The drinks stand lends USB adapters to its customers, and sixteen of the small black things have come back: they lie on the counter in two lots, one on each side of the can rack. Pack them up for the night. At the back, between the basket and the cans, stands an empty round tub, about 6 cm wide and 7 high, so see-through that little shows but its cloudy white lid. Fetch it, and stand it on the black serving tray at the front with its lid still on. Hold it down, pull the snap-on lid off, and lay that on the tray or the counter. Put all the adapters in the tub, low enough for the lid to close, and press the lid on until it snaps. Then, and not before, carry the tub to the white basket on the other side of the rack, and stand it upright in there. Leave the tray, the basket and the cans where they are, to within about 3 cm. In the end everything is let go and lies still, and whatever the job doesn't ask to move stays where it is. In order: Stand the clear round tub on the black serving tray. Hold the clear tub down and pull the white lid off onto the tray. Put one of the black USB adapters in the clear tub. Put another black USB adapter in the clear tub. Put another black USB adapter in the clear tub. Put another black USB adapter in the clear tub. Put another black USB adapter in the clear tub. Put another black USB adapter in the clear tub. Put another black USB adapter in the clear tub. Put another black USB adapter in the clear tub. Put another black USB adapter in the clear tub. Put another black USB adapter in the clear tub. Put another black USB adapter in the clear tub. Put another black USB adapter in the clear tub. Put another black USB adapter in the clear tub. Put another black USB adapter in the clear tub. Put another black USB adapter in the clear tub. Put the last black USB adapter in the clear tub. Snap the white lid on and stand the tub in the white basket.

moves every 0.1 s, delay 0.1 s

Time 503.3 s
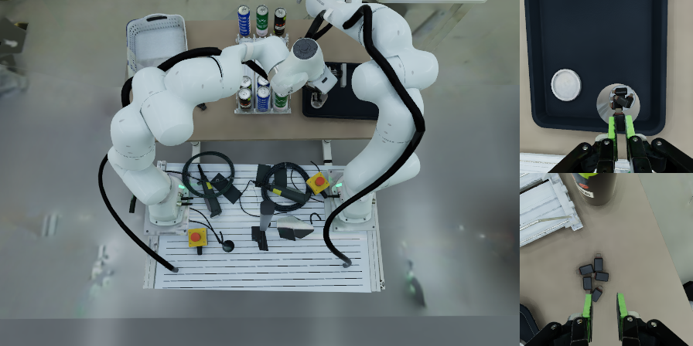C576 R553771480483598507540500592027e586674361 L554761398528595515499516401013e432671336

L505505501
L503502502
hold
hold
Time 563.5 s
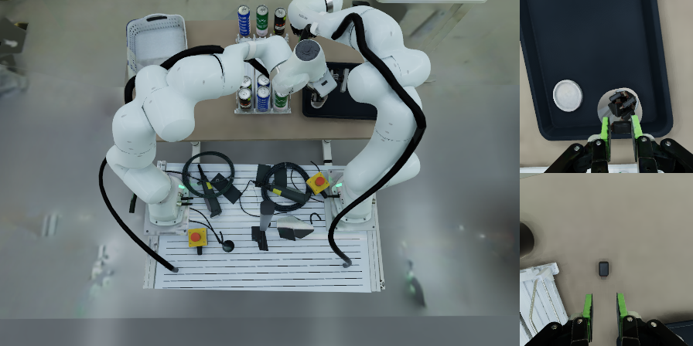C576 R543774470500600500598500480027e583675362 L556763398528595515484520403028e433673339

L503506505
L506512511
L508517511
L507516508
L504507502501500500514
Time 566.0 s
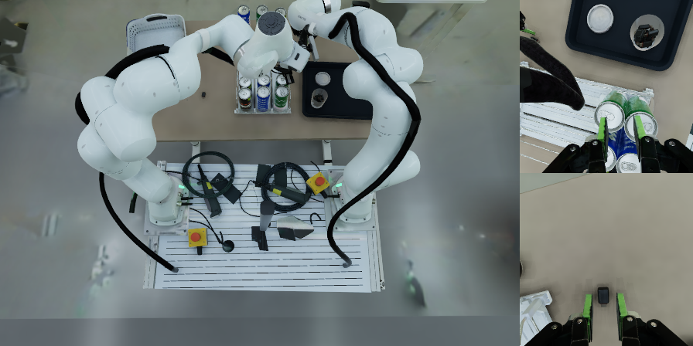C576 R545783475500600500597500477027e582681368 L520738402520596519528513405034e411658320

R499510501 L466492501498490500500
R500509501 L466496500498490500500
R500507501 L466497501498491500500
R500502501500500500473 L465499500498491500500
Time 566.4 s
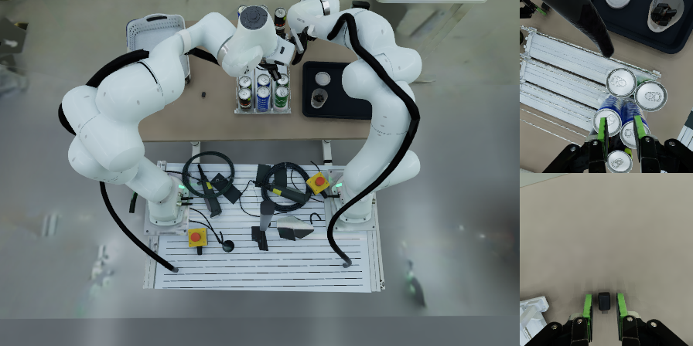C576 R545787475500600500597500477027e582682368 L506735402517597519541510409034e404656313

R500501501500500500473 L465499501498491500500
R500501501500500500476 L466500501498491500500
R500501501500500500485 L466501501498490500500
R500493501500500500487 L466502501498490500500
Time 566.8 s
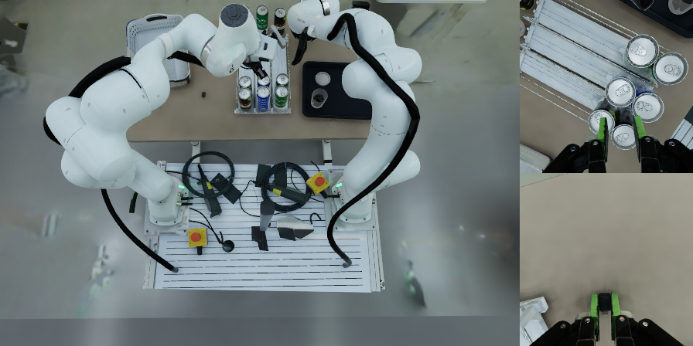C576 R545787475500600500597500477014e582682368 L492735403514597518553508416034e398655306

R500485501500500500487 L466503500498491500500
R501475493500500499487 L466505500498491500500
R502472486 L466507500498490500500
R503479476 L467510501499490500500
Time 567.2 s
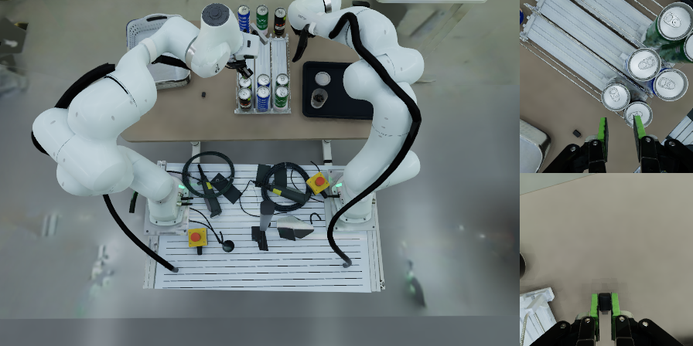C576 R545780474500600500597500477014e582679366 L478736403511598517565506424034e393655300

R505488470 L468512500499491500500
R505493467 L469515501498491500500
R504491468 L470517501498490500500
R504489468 L473519502499490500500
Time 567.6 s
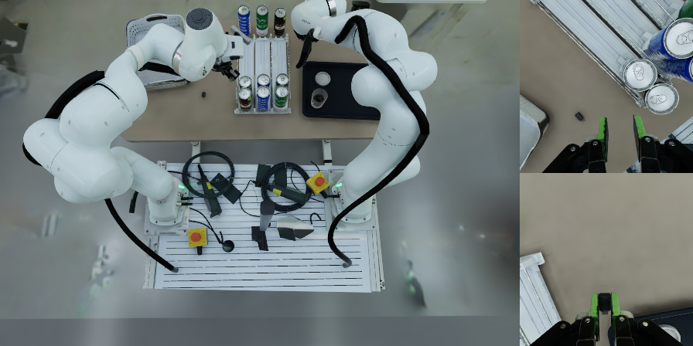C576 R547774463501600500597499477014e585670356 L464741403509598516575504434034e390656295

R504490468 L474520501499491500500
R503491468 L474522501499491500500
R503490468 L475523502499490500500
R504490468 L477525501499490500500
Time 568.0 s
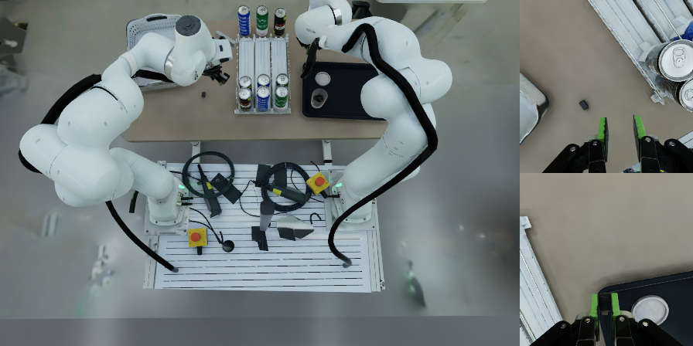C576 R549769450501600500597499477014e588663344 L453750403507599514584502446034e390656293

R504490468 L477526501499491500500
R504492469 L476525502499491500500
R504492469 L477526502498490500500
R504492468 L482521502499492500500
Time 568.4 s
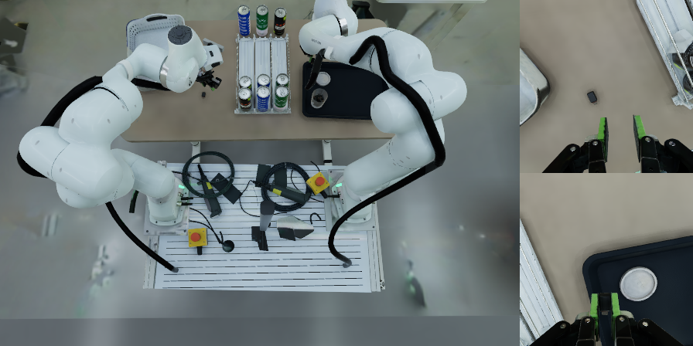C576 R551765437501600500597499477014e591659332 L443760403505599512591501459034e390656293

R504492467 L486517502499494500500
R503493467 L487513501500495500500
R504494467 L487513501499495500500
R504496467 L490512502500496500500
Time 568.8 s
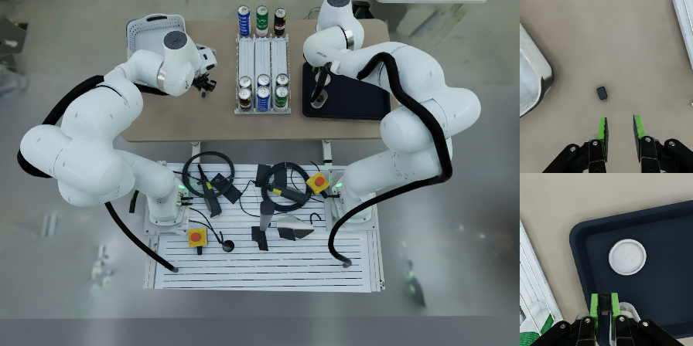C576 R553762424500600500597500477014e595656319 L437767403504599511594500467034e391656295

R505498466 L492510501500497501500
R504500469 L494507501500497501500
R503501474 L494506500
R502501480 L496505501500498500500
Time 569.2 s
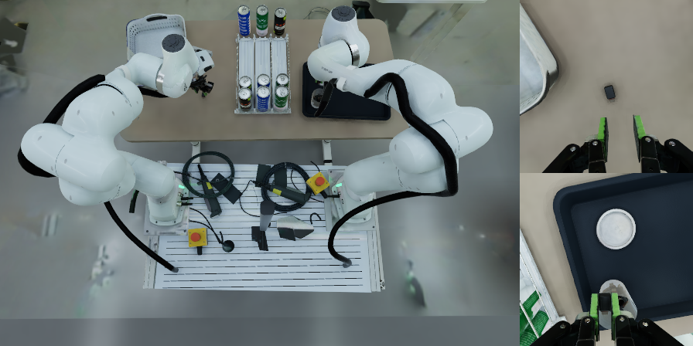C576 R556761411500600500597500477014e598655307 L434771403503599510596500472034e391656296

R501501489 L497504501
R501500491 L497503501
R501501491 L497503501
R501501489 L497504500
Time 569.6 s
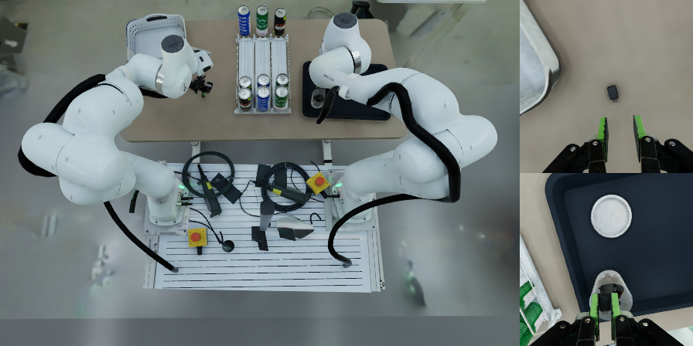C576 R557762406500600500597500477014e600656302 L433772404503599510596500473034e392656297

R501500491 L498503501500499500500
R500500493 L498503501
R501501492 L498503501
R500501492 L498503501
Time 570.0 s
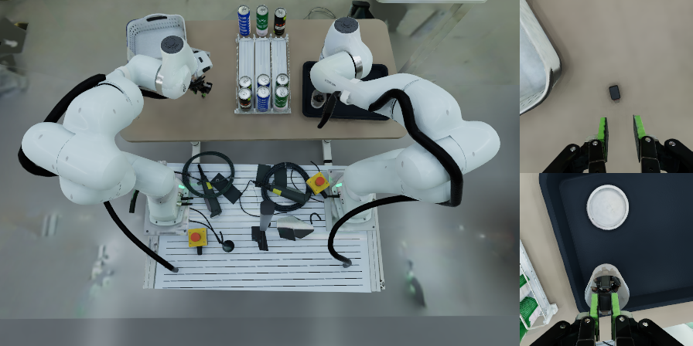C576 R557762402500600500597500477014e601656298 L432773404502599510597500474034e392655297

R500500493 L498502500500499500500
R500500496 L498501500
hold
hold
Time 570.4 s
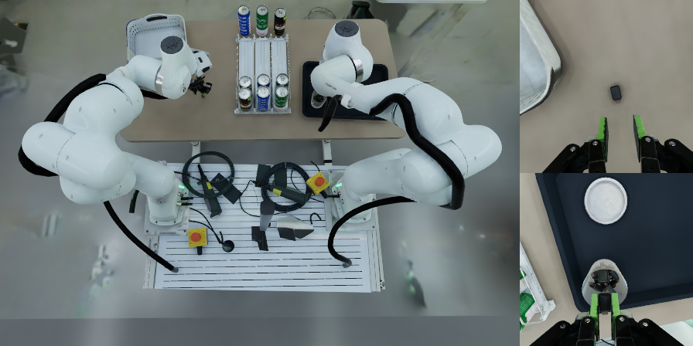C576 R557763400500600500597500477014e602657296 L432773404502599510597500475034e392655298

hold
R505505499 L500505505
R510510497 L502509511500498500500
R511514498 L504517516
R507513499 L505521518500497500500
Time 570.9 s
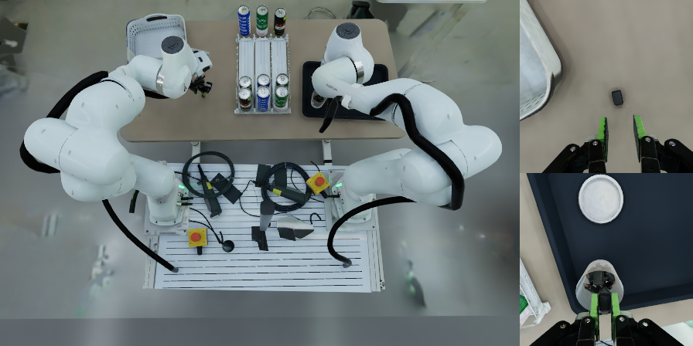C576 R560765399500600500597500477014e602657296 L432776406503599510597500476034e393655301

R502507501500500500514 L503519510
R501503501500500500506 L501515504
R501500502500500500506 L500510500
L500510500
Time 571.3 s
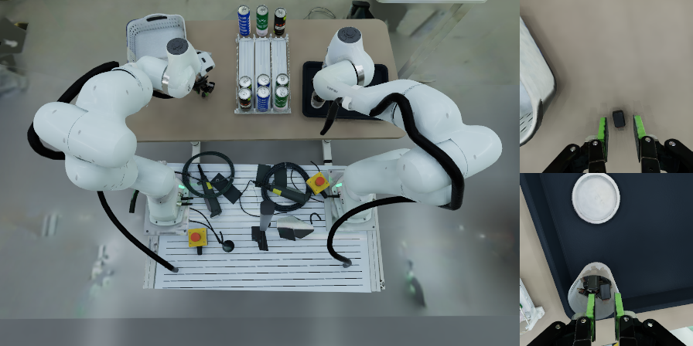C576 R561768399500600500597500476020e602657296 L433783410502599510598500478034e396655310

R501492501 L500508501
R501483501 L501505501
R511478503500498500500 L500502500500500500467
R522480506500497500500 L500501500500500500467
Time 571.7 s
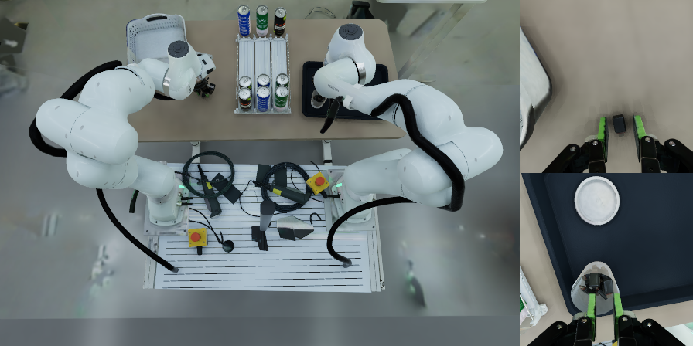C576 R561764400500600500597500477019e602657295 L433786410502599510598500478032e397655312

R532489509499496500500 L500501500500500500470
R533494510499495499500 L500500501500500500480
R532496510500495499500 L500492500500500500487
R533496511500495500500 L500483500500500500487
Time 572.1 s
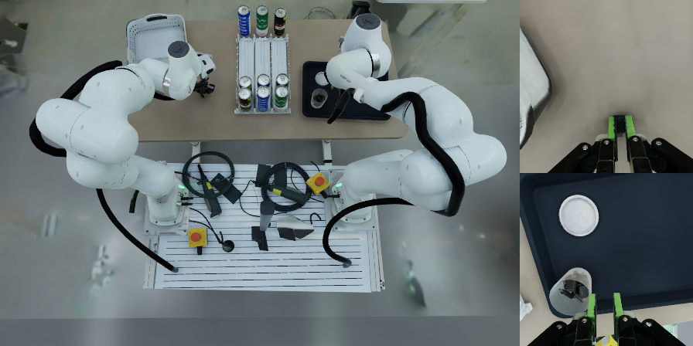C576 R573759404500600500599500483019e604657293 L433786410502599510598500478014e397655311

R533495511500495500500 L504471499500500500487
R534495511499495500500 L508466497
R532495510499494499500 L517468496499500499490
R532495511500494499500 L521472495
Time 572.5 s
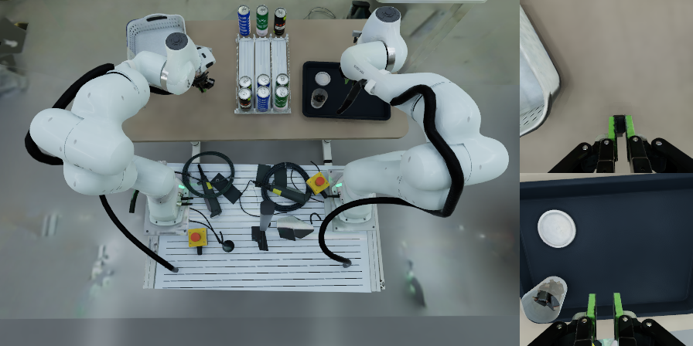C576 R587757409500600500600500491019e605657295 L435774410503599511598500478014e395655305

R533495511500495500500 L523474496500500498490
R533496510499495500500 L522473496
R534496511499495500500 L522472495500500498490
R532495511500495499500 L522472495499500498490
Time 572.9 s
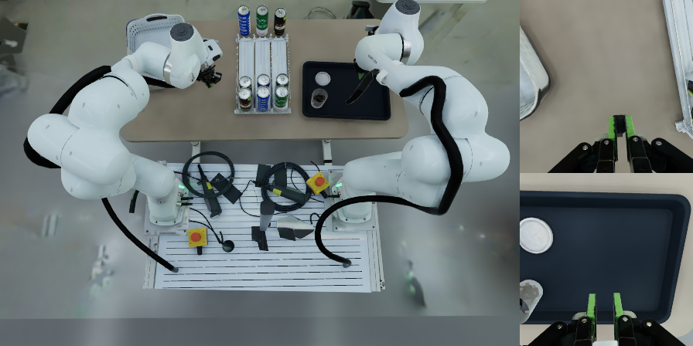C576 R600755413500600500600500498019e605657297 L445763409505599511597498478014e394655301

R527496509500496500500 L523473496500500498490
R522497507499496500500 L522473496500500498490
R517498506499497500500 L523473495
R517497506500498499500 L523473495499500498490
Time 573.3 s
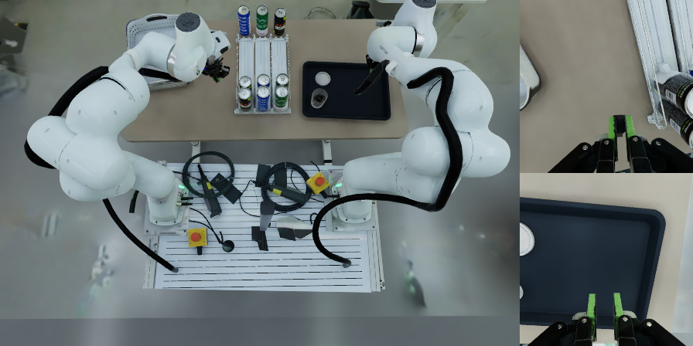C576 R610754417499600500600501504019e606656301 L454752408508599512597495478014e394655299

R515498504500498499500 L525475495
R512499503500498500500 L527478495500500498490
R510499504499498500500 L530481495500500498490
R510499504 L531483495
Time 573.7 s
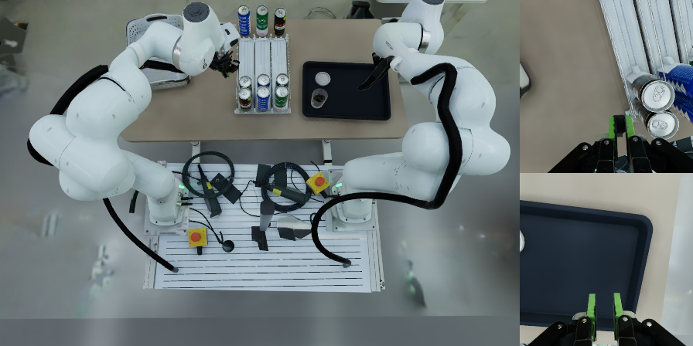C576 R616753419500600501600500507019e606656303 L465742407510599513597493477014e394655299

R511498504499498500500 L532486495499500498490
R511499503 L533488496
R507499502 L533491495500500498490
L534493495
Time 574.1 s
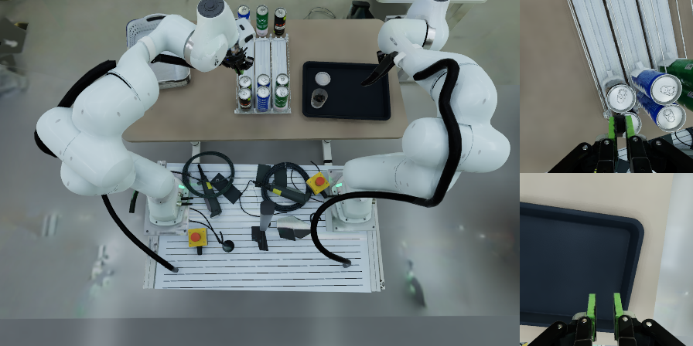C576 R620752420500600500600500509019e606656305 L479737405513598513597490477014e397655303

L534495495500500498490
L535498496
L535499497500500498490
L535499496
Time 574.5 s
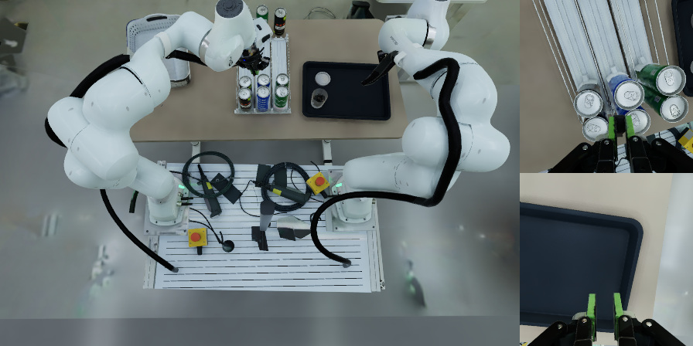C576 R620752421500600500600500509019e606656305 L493735404516598513596487477013e401655308

L534499496501499498490
L535499496
L535500496501500498490
L535501496
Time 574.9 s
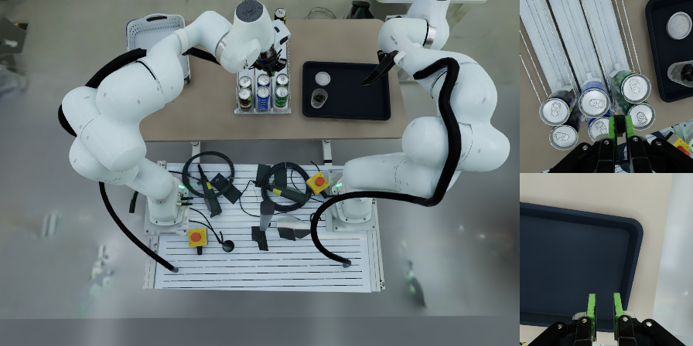C576 R620752421500600500600500509019e606656305 L508735402518597514596485477013e406656315

L534503496500500498490
L535505496
L534508497500500498490
L534510497
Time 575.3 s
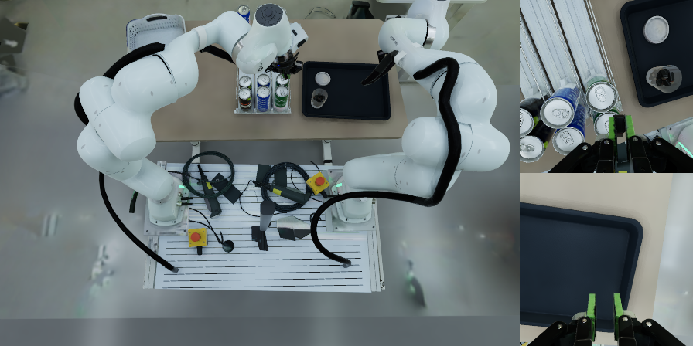C576 R620752421500600500600500509019e606656305 L522737401521597514596483477013e412658322

L532512496501500498490
L531514496
L529517497501500498490
L529520498
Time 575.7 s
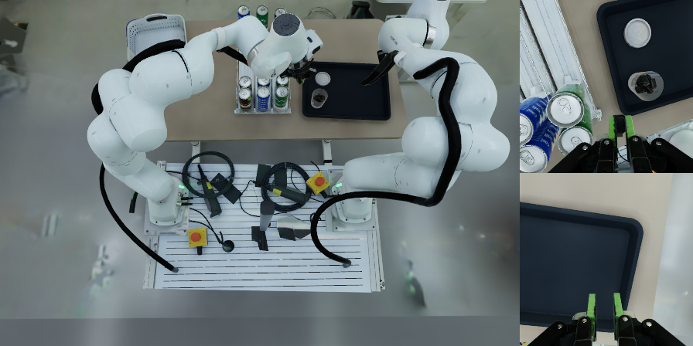C576 R620752421500600500600500509019e606656305 L535743400523596514595480476013e418662329

L528522497501500498490
L526523497
L514512499
L512511500500499499490
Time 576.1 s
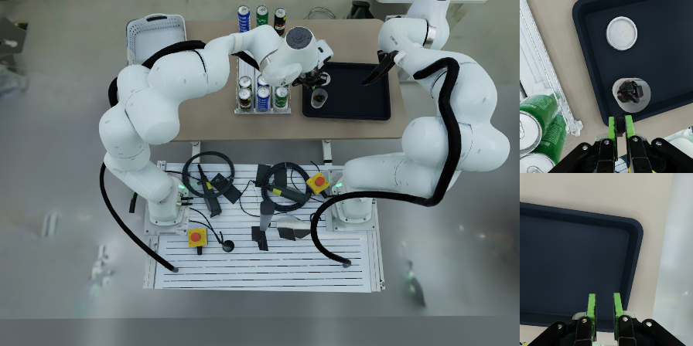C576 R620752421500600500600500509019e606656305 L546752398525596515595479476013e425667335

L512511500
L516517497500500499490
L510510500
L506504501
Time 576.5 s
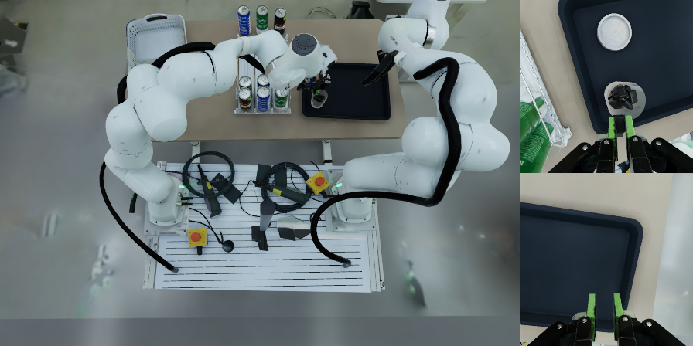C576 R620752421500600500600500509019e606656305 L551758398527595515594477476013e429670338

L505504500501500499490
L507508498
L507508500
L505505500
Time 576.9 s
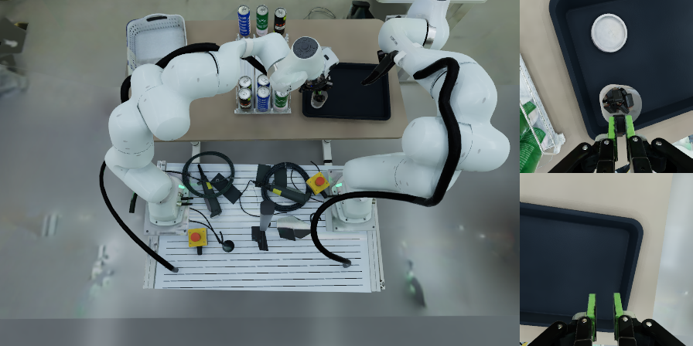C576 R620752421500600500600500509019e606656305 L553761398528595515594476476013e430671339

L506503499
L505505499
L505505500
L504503501
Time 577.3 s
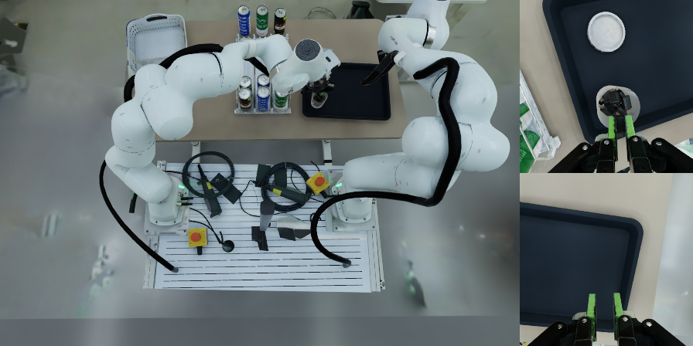C576 R620752421500600500600500509019e606656305 L555763398528595515594476476013e432673340

L502500500
hold
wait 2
L496502503
L493505506
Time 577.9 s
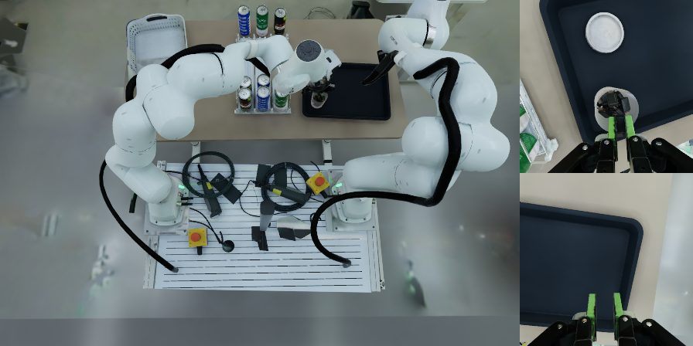C576 R620752421500600500600500509019e606656305 L556763398528595515594476476013e432673341

L495509505
L499510503
L502507500500500499514
L502503501500500499507
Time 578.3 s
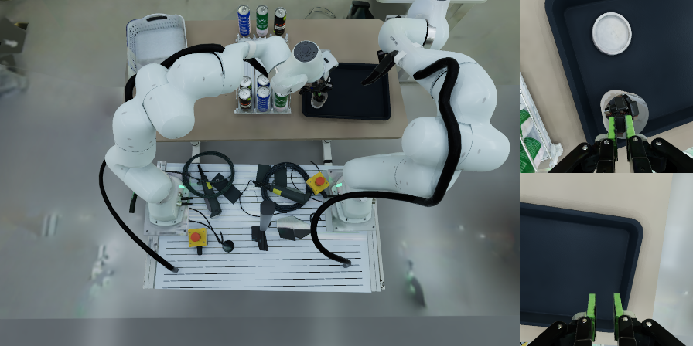C576 R620752421500600500600500509019e606656305 L554766400528595515594476476013e432673341

L500500501500500500507
hold
L497491498
L495483497
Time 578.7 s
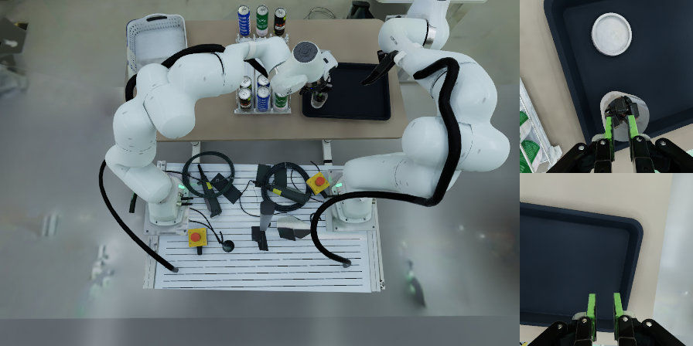C576 R620752421500600500600500509019e606656305 L555767400528595515594476477020e432674342

L498479508502505502500
L504482520504510503500
L512497530504513504500
L515509530505514505500
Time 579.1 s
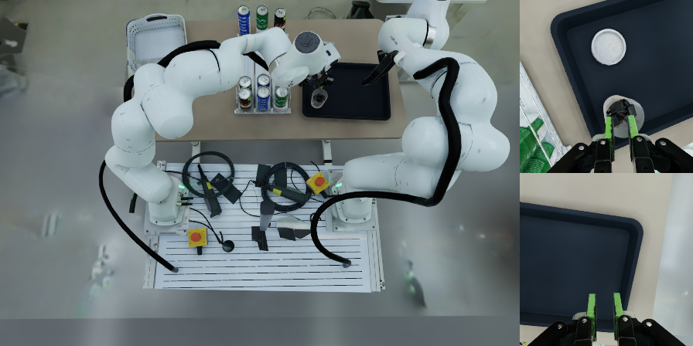C576 R620752421500600500600500509019e606656305 L554759405527595517592480466020e432674342

L515516528505515505500
L515515528506515504500
L512515525505513504540
L510515520504510504540
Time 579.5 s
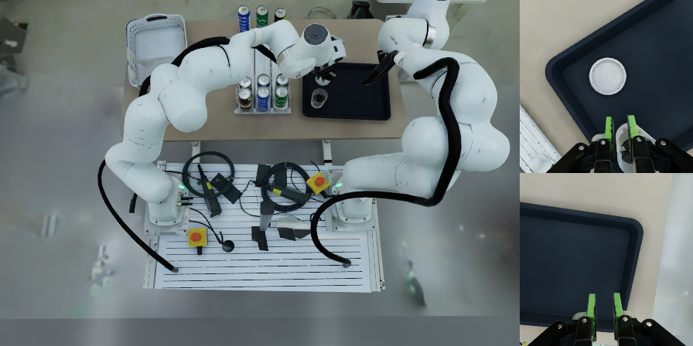C576 R620752421500600500600500509019e606656305 L560765417524595519583489446021e439684349

L508513514503509503540
L504505509502505502540
L502505507501504501540
L503506506502505502535
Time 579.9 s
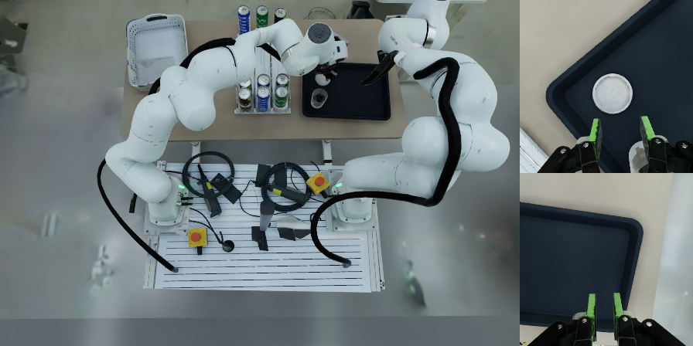C576 R620752421500600500600500509019e606656305 L562770423523595520578495437054e443690353

L504509507502504502526
L504508506501503501517
L503504505501503501509
L502504505501503501500
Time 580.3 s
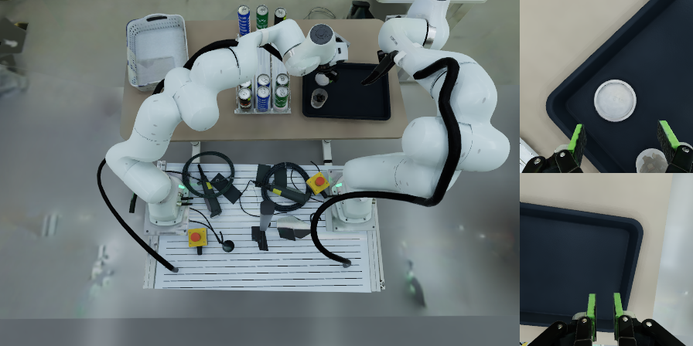C576 R620752421500600500600500509019e606656305 L563773425522595521574498433085e444694354

L502506505501503501500
L503506505501503501500
L502503504
hold
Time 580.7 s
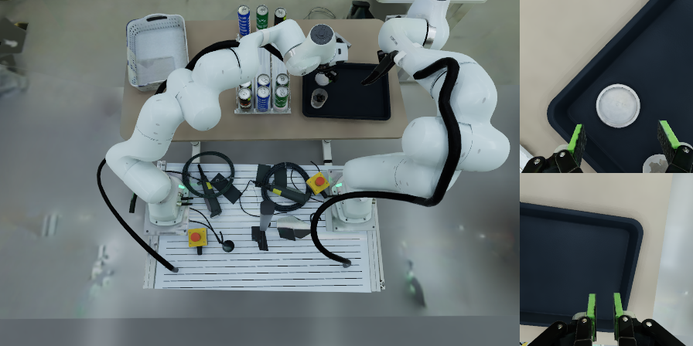C576 R620752421500600500600500509019e606656305 L564775427522595522571500430085e445696355

hold
hold
hold
L503506503
L507511506
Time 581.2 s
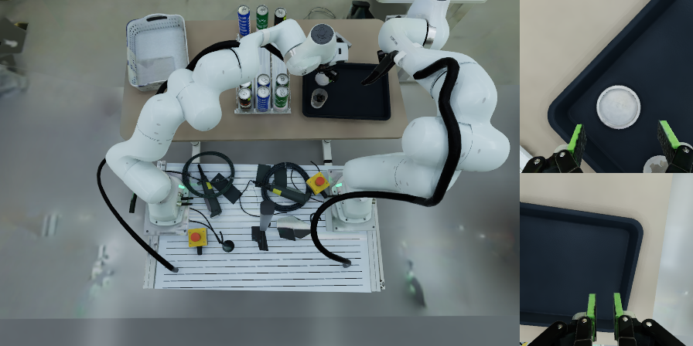C576 R620752421500600500600500509019e606656305 L564775427521595522571500430085e446697355

L511520509
L512525509
L507521506
L503514502
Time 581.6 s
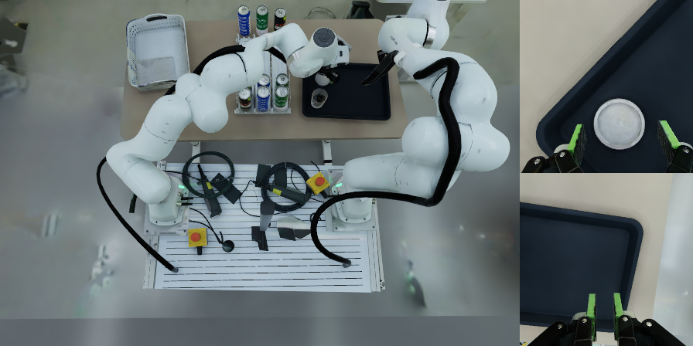C576 R620752421500600500600500509019e606656305 L567783430521595521571500430085e450705356

L500508501
L500509500
L500507500
L501503500
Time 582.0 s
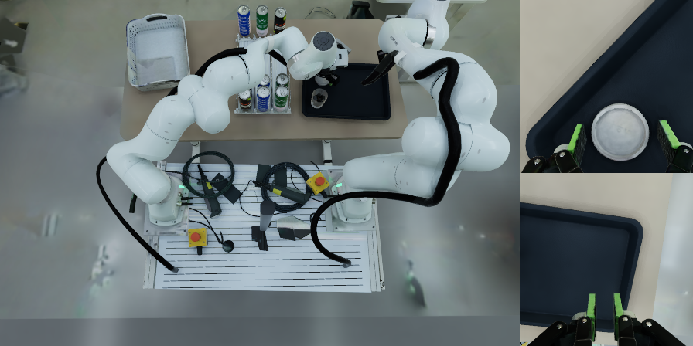C576 R620752421500600500600500509019e606656305 L567788430521595521571500429085e451707357

L500499500500500500460
L500500500500500500460
L499500500500500500460
L500500500500500500460
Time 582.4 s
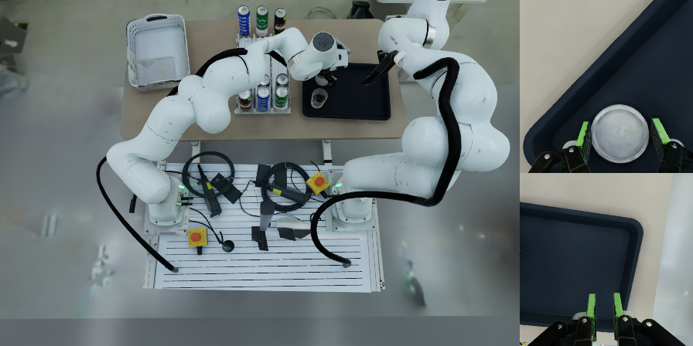C576 R620752421500600500600500509019e606656305 L568788430521595522571500429069e451707357

L499502500500500500460
L499502500500500500460
L499495500500500500460
L499488500
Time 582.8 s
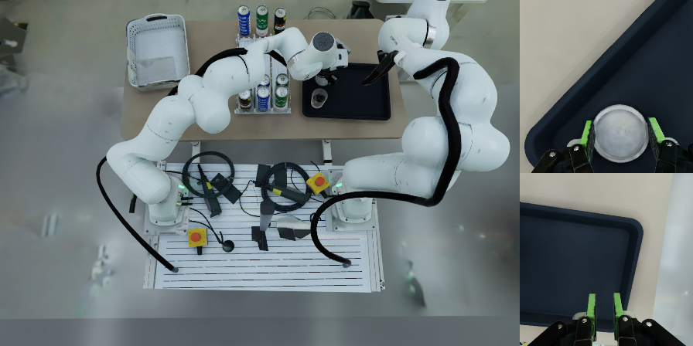C576 R620752421500600500600500509019e606656305 L568787430521595522571500429065e450706357

L496471492
L494458484
L488456472
L485462468
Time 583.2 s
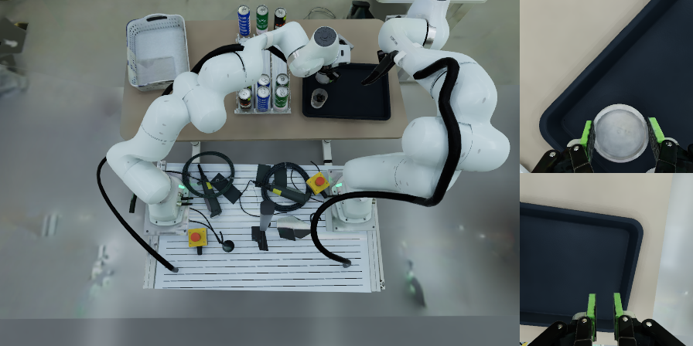C576 R620752421500600500600500509019e606656305 L566775426521595522571501429065e448699354

L485475468
L487480472
L488488473
L489491472
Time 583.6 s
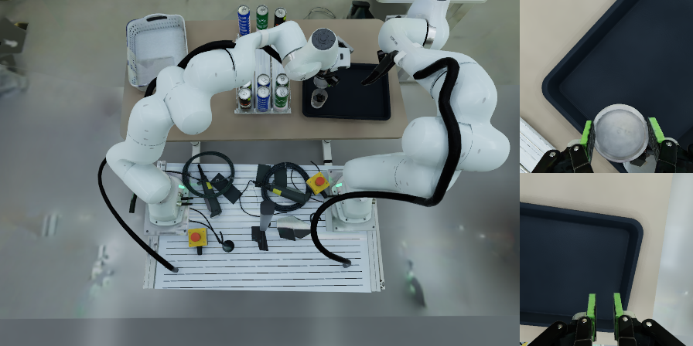C576 R620752421500600500600500509019e606656305 L561765413521595522571501429065e441684348

L489496474
L490498478
L492499483
L496498490
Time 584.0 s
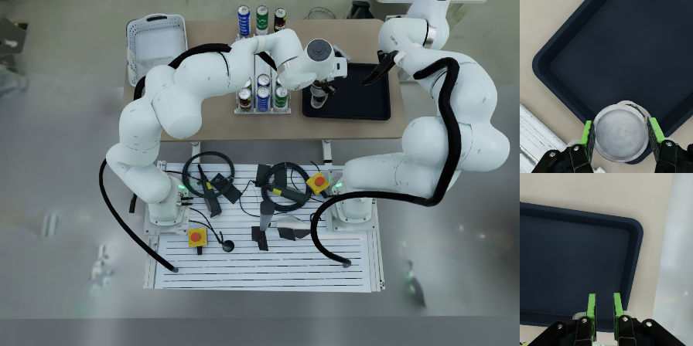C576 R620752421500600500600500509019e606656305 L557764403521595522571501429065e436677343

L497498492
L497499492
L497499490
L497498492
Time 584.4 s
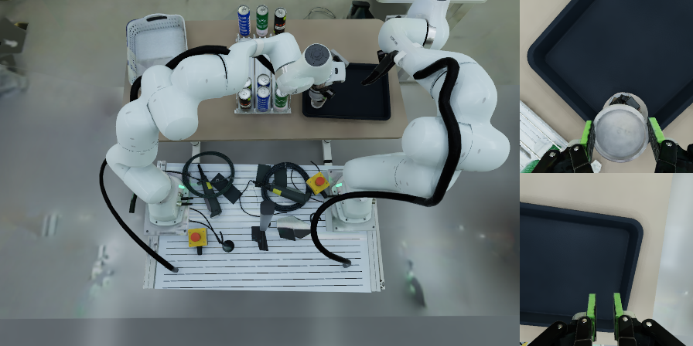C576 R620752421500600500600500509019e606656305 L556764400521595522571501429065e435675341

L498499494
L498500493
L498499492
L498497494
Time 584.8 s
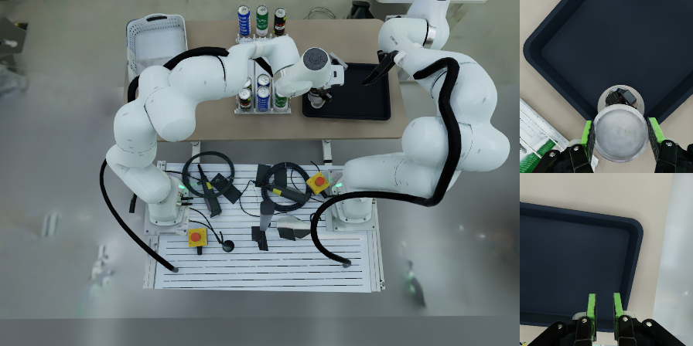C576 R620752421500600500600500509019e606656305 L555764397521595522571501429065e434673339

L499497497
L501498500
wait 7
L502500501
L504501503
L506502505
